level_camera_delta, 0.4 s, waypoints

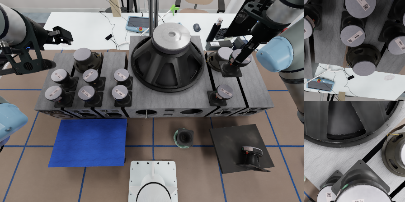R 375 400 367, 2 100 0, 70 -1 72, 81. L -332 315 348, -16 80 58, -96 0 -27, 87. Camera 811, 1 92 39, 100 -1 0

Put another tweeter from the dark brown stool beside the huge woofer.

R486627510500500501460 L500500500500500500501
